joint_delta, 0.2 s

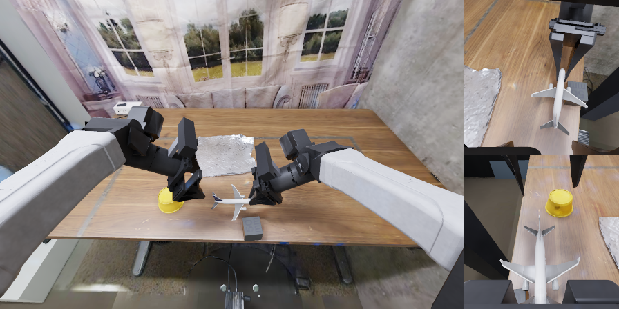R joints 16 112 88 -46 -52 -64, 371 -27 108, -2 81 -58, 100 1 -2, 13. L joints -5 104 94 -60 47 63, 383 121 171, 18 -74 -65, -97 -23 0, 74. Camera 112 24 572, 69 2 -72, 1 -100 -1

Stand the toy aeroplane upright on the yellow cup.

R500500500500500500487 L475532511478541543500
